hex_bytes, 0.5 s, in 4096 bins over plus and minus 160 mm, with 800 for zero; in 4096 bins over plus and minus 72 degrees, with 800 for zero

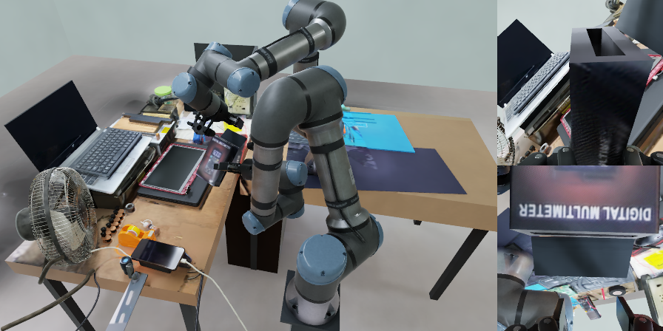R -53 639 1005, 43 74 52, -78 1 62, 54. L -106 750 891, -84 30 45, 52 65 55, 34. Camera 899, 0 64 77, 100 0 0

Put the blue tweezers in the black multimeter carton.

5E5946ECE755A8060BB50800800800800800800D44
